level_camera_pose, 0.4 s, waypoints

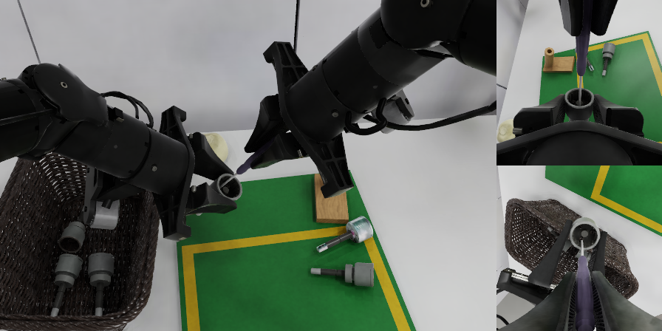R 15 341 359, -53 82 23, 35 45 -82, 10. L -31 422 383, 64 72 28, 9 29 -95, 32. Camera 583, 0 71 71, 100 0 0
R504585340447582523535545418010 L492605346564572528509529405032

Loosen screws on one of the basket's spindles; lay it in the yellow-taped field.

R503587340448583521539545420000 L493605345564572526508528404000
